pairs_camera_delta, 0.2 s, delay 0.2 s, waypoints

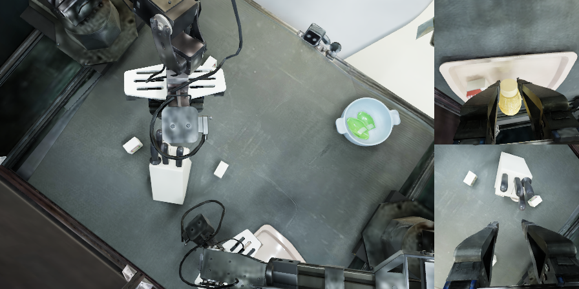R -76 -55 547, -12 47 87, -98 6 -17, 31. L 52 278 682, 26 36 90, 71 -70 7, 24. Camera 763, 0 -15 -99

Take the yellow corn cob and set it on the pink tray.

R: position x=-37 y=+6 z=+0 rotation rx=+0.4 ry=+7.1 rz=+8.8 grip=-2 | L: position x=+2 y=+7 z=+14 rotation rx=-0.9 ry=-0.9 rz=+0.4 grip=-11
